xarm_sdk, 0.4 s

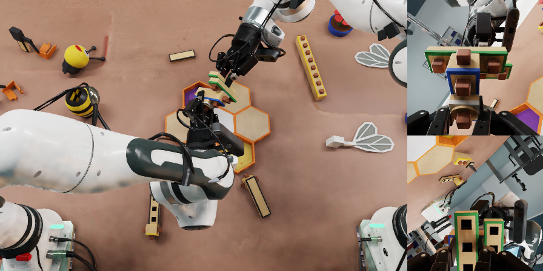R 380 -28 236, -87 48 -15, -47 -67 57, 31. L 328 26 235, 98 -7 -17, -18 -58 -80, 32. Camera -89 19 1042, 36 1 -93, 0 -100 -2
right.set_servo_cartesian([379.8, -27.8, 235.6, 104.5, 53.9, -107.2])
right.set_gripper_position(305)
left.set_servo_cartesian([328.3, 26.3, 235.3, -102.2, -35.6, -86.9])
left.set_gripper_position(312)

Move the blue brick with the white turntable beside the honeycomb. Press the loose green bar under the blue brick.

right.set_servo_cartesian([377.7, -17.9, 233.5, 103.5, 55.2, -111.0])
right.set_gripper_position(0)
left.set_servo_cartesian([319.8, 13.0, 232.9, -100.7, -33.3, -92.1])
left.set_gripper_position(4)
